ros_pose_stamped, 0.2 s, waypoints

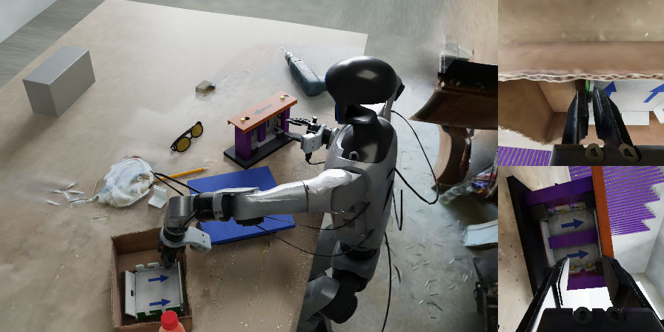R 241 -253 104, 100 -2 -4, 4 -20 98, 37. L 363 279 37, 22 11 -97, -53 85 -2, 5. Camera -112 938 1047, 28 -70 -66, -93 -38 0
right_pose: {position: {x: 0.2408, y: -0.2531, z: 0.1042}, orientation: {x: 0.563, y: 0.452, z: 0.531, w: 0.443}}
right_gripper: {position: 0.0373}
left_pose: {position: {x: 0.3633, y: 0.2790, z: 0.0374}, orientation: {x: -0.274, y: 0.954, z: 0.023, w: 0.122}}
left_gripper: {position: 0.0049}

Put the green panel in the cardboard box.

right_pose: {position: {x: 0.2407, y: -0.2531, z: 0.1042}, orientation: {x: 0.566, y: 0.453, z: 0.529, w: 0.441}}
right_gripper: {position: 0.0379}
left_pose: {position: {x: 0.3630, y: 0.2864, z: 0.0248}, orientation: {x: -0.278, y: 0.952, z: 0.036, w: 0.126}}
left_gripper: {position: 0.0000}
